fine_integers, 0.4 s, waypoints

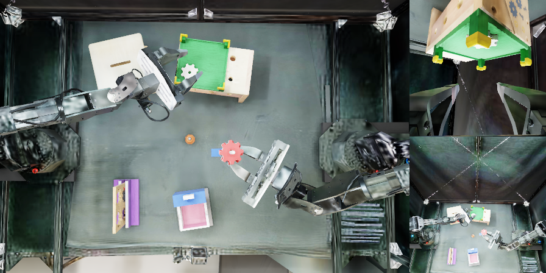R -1 -59 278, 50 87 -2, -87 50 0, 17. L 214 22 207, 49 -73 -48, 82 57 -4, 58. Camera -2 2 884, 6 -2 -100, 0 -100 2
-61,-5903,27785,-8281,14351,8119,1712,21444,2159,20671,9610,19031,-6229,5756

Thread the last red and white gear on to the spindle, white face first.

-48,-5910,27775,-8292,14346,8117,0,21548,3138,18540,9763,19233,-5571,5758
